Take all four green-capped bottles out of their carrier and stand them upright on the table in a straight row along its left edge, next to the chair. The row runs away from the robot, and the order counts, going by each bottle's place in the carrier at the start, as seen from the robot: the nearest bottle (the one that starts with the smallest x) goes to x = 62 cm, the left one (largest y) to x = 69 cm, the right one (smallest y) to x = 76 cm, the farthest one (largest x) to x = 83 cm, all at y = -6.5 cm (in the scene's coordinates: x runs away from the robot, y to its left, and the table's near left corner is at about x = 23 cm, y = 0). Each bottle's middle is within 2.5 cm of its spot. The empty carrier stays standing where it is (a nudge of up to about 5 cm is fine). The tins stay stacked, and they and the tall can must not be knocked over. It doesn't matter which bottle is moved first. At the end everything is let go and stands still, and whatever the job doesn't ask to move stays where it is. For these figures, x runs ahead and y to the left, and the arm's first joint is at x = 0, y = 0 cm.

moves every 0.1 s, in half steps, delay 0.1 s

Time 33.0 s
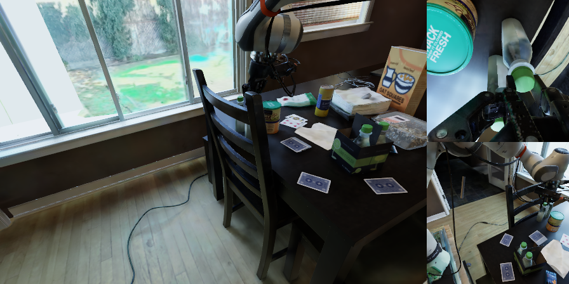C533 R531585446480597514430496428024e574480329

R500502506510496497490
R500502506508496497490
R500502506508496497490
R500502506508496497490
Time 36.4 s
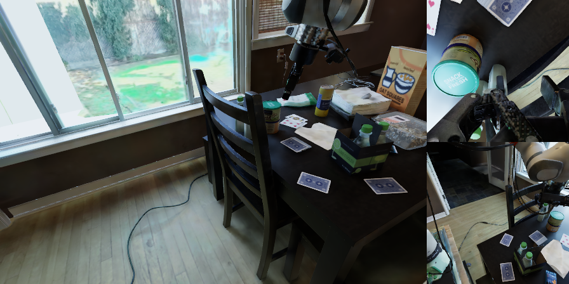C533 R561572426476596510464500407046e591460312

R571490410498474504500
R571490408498474504500
R570490406498474504500
R570490404496474502500
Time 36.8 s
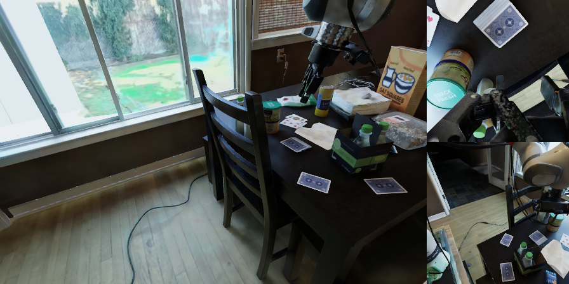C533 R573572417475596507476501403046e596456306

R570490404496472502500
R572490406496472502500
R575490407496472502500
R576492405496472500500
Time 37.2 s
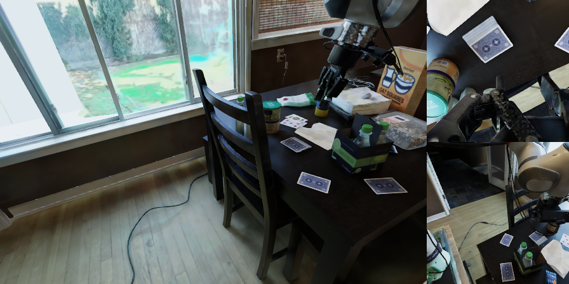C533 R584572408474596504489501401046e600453300

R576492405496472498500
R574492405496470498500
R569492410496472498500
R550490426496478500500
